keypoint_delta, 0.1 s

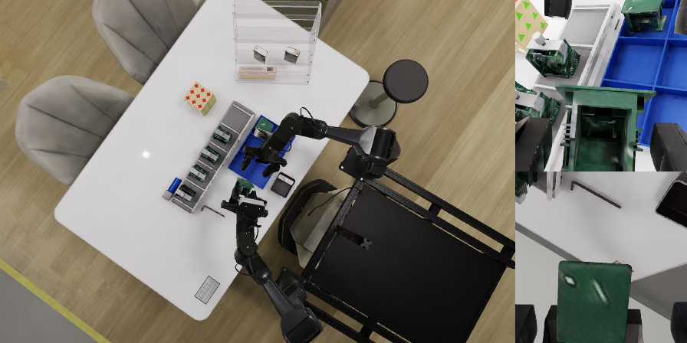R -8 973 59, -51 61 -61, 85 47 -25, 69. L -45 980 -21, -5 59 80, 89 38 -23, 50. Camera 1187, 0 100 5, 100 0 0

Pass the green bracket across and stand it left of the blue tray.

R502500519510518498521528530 L501501497463500503486518479
